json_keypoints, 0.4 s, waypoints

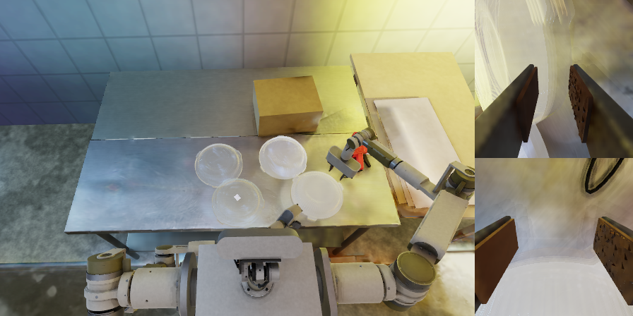R 551 -440 45, 6 -7 -100, -75 -66 0, 58. L 358 -226 42, 52 -57 -64, -41 48 -77, 24. Camera -94 34 1317, 51 0 -86, -2 -100 -2
{"right": {"points": [542.9, -431.6, 164.7, 579.9, -414.2, 45.2, 521.4, -466.3, 45.2]}, "left": {"points": [295.9, -158.0, 118.4, 349.2, -215.5, 24.8, 367.6, -237.0, 59.0]}}

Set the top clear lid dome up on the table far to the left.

{"right": {"points": [541.3, -428.2, 157.2, 577.7, -410.2, 37.8, 520.7, -463.1, 37.7]}, "left": {"points": [295.6, -164.7, 116.4, 349.0, -222.1, 22.9, 367.7, -242.9, 56.6]}}
